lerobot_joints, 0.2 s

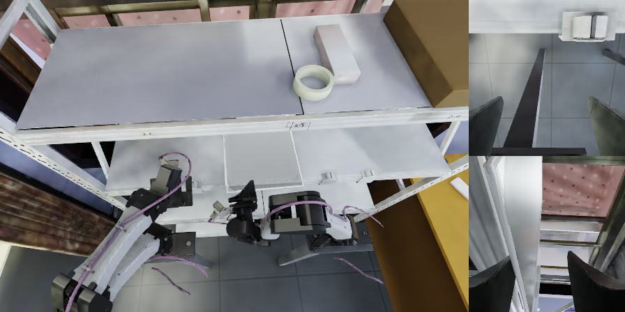R joints 87 129 43 62 83 -67, 190 -9 43, 100 5 -5, 5 3 100, 50. L joints -26 43 27 -48 -12 -22, 154 263 58, 49 0 -87, 0 -100 0, 86. Camera -120 50 884, 47 -1 -88, -5 -100 -2
{"right_j1.pos": 86.6, "right_j2.pos": 129.2, "right_j3.pos": 42.8, "right_j4.pos": 61.7, "right_j5.pos": 83.2, "right_j6.pos": -66.9, "right_grip.pos": 57, "left_j1.pos": -25.5, "left_j2.pos": 42.8, "left_j3.pos": 27.3, "left_j4.pos": -47.5, "left_j5.pos": -12.2, "left_j6.pos": -22.3, "left_grip.pos": 99}

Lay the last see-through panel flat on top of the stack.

{"right_j1.pos": 86.5, "right_j2.pos": 129.2, "right_j3.pos": 41.0, "right_j4.pos": 65.4, "right_j5.pos": 82.1, "right_j6.pos": -67.9, "right_grip.pos": 100, "left_j1.pos": -25.5, "left_j2.pos": 42.8, "left_j3.pos": 27.3, "left_j4.pos": -47.5, "left_j5.pos": -12.2, "left_j6.pos": -22.3, "left_grip.pos": 100}
